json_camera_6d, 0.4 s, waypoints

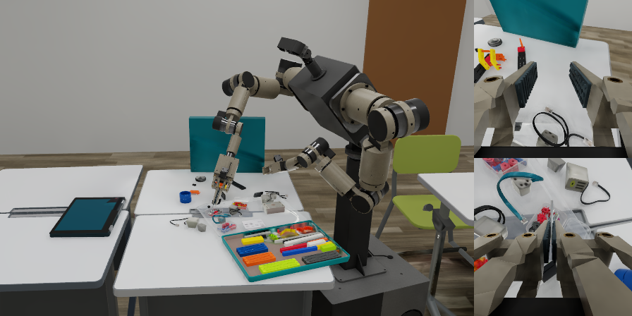R -83 166 1827, -30 92 -27, -96 -28 9, 3. L 137 54 1972, -34 15 93, 93 -12 36, 38. Camera 833, 0 -94 -34
{"right": {"position": [-0.083, 0.166, 1.827], "rotation": [-0.005, -0.284, -0.959, -0.955, -0.283, 0.089], "gripper": 0.003}, "left": {"position": [0.137, 0.054, 1.972], "rotation": [-0.167, -0.981, 0.094, 0.926, -0.124, 0.356], "gripper": 0.038}}

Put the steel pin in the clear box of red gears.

{"right": {"position": [-0.085, 0.179, 1.825], "rotation": [0.002, -0.287, -0.958, -0.956, -0.283, 0.083], "gripper": 0.001}, "left": {"position": [0.137, 0.054, 1.972], "rotation": [-0.166, -0.982, 0.094, 0.927, -0.123, 0.355], "gripper": 0.039}}
